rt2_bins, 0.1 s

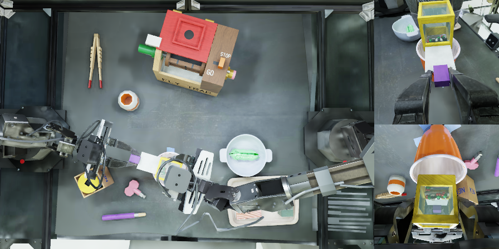R -82 39 161, 20 68 -71, -95 30 1, 52. L -52 140 146, -27 -89 -36, -96 29 1, 19. Camera -8 -1 910, 6 0 -100, 1 -100 0

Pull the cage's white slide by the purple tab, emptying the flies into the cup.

0 128 128 128 128 128 128 95 128 128 128 128 128 128 226
